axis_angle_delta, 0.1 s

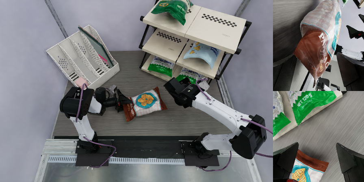R 275 -208 176, 62 -45 -64, -76 -53 -37, 86. L 254 106 57, 29 -92 -28, 9 -26 96, 85. Camera -126 32 914, 49 3 -87, 1 -100 -2

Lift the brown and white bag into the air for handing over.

right position: 0.0 0.0 0.0; rotation: -0.27 -0.27 0.92 0.1; gripper: 8.6
left position: 0.0 -0.1 -0.2; rotation: 0.99 0.07 0.10 0.3; gripper: 8.6
